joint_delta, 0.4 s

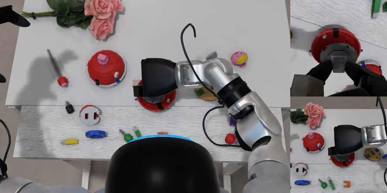R joints -63 -20 41 30 -83 -54 -15, 308 21 91, 26 12 -96, -32 95 3, 19, tips -8 65 125, -13 92 123, -48 36 55. L joints -38 71 16 22 -7 -16 -54, 301 275 310, -4 -61 -79, 89 -38 24, 95, tips 28 30 122, 26 141 128, 51 47 52. Camera -1 2 845, 35 5 -93, -1 -100 -6

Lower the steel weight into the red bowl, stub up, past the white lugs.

R507506520526461521457481t500500500
